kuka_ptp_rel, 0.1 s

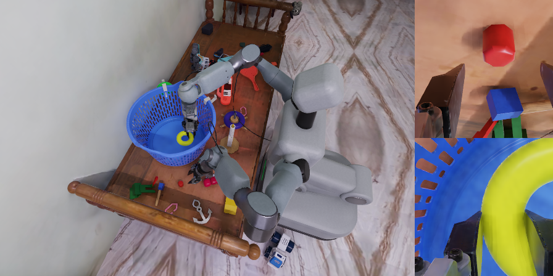R joints -129 -79 97 68 49 -21 -72, 521 79 148, -8 26 -96, 91 42 4, 27. L joints 98 37 -55 -126 18 2 57, 458 299 85, 46 19 -87, -38 93 0, 48. Camera 241 638 1180, 16 -49 -86, -95 -31 0

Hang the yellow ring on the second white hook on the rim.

R: PTP_REL {A1 1.91, A2 1.41, A3 0.73, A4 0.61, A5 0.15, A6 1.02, A7 -1.44}
R: GRIP(0.0)
